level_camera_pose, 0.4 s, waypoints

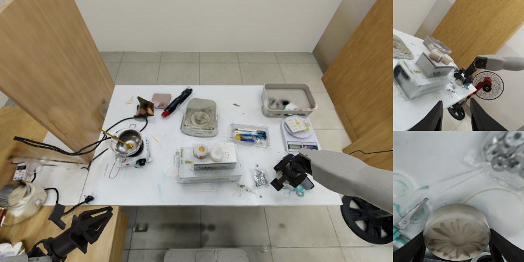R 394 838 289, 6 100 5, -61 0 79, 65. L -256 606 101, 80 -7 60, 43 -64 -64, 29. Base. Head 0 58. Camera 856, 0 85 53, 100 0 0
R598709322506600505439500579065 L436652275580493560543436436029 B500500500 E500500

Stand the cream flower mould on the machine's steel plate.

R596708321505600505438499579055 L436652275580493560543436436030
